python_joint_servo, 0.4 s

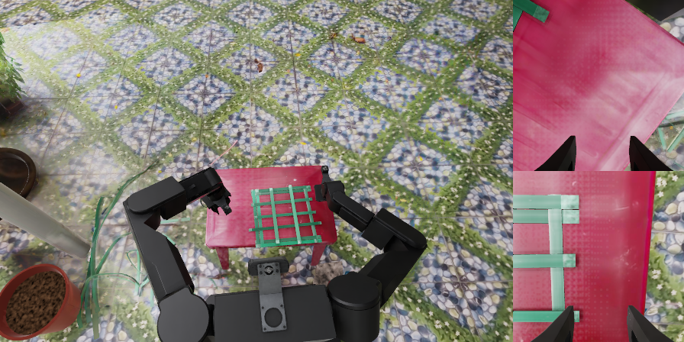R joints -46 46 61 -96 -63 -42 66, 489 -287 99, 35 0 -94, 0 -100 0, 35. L joints 83 -25 -103 78 -26 -72 37, 454 147 114, -22 -12 -97, -50 87 1, 34. Camera -86 28 1245, 53 -3 -85, -9 -100 -2
right.servo_j([-0.804, 0.809, 1.065, -1.669, -1.098, -0.739, 1.159])
right.gripper.move(0.035)
left.servo_j([1.450, -0.443, -1.798, 1.353, -0.452, -1.257, 0.639])
left.gripper.move(0.034)

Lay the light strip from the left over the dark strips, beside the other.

finish()
